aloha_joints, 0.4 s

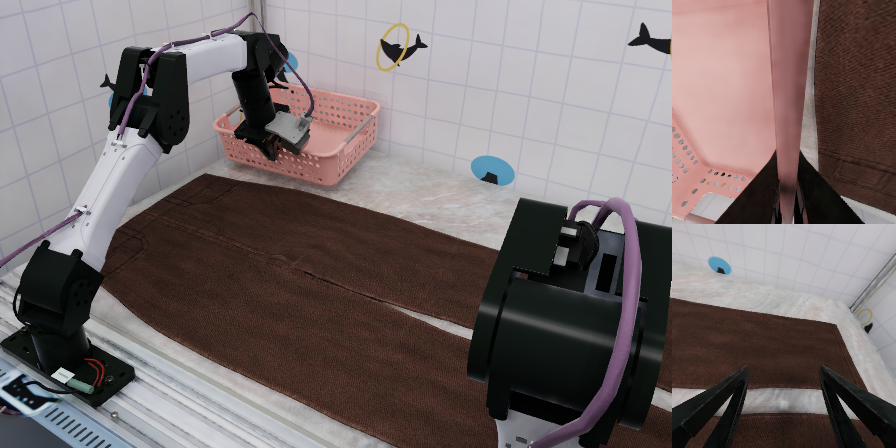R joints 10 76 23 28 8 -8, 367 -270 102, 90 1 -43, 9 -98 18, 73. L joints 9 147 140 -65 2 96, 558 395 63, 32 2 -95, -95 -6 -32, 6. Camera -336 -360 613, 71 48 -52, 56 -83 0
[0.156, 2.568, 2.449, -1.143, 0.030, 1.672, 0.06, 0.177, 1.335, 0.396, 0.491, 0.136, -0.135, 0.79]

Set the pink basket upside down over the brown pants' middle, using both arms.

[0.165, 2.295, 2.236, -1.077, 0.200, 1.692, 0.00, 0.250, 1.102, 0.558, 0.054, 0.042, -0.092, 0.77]
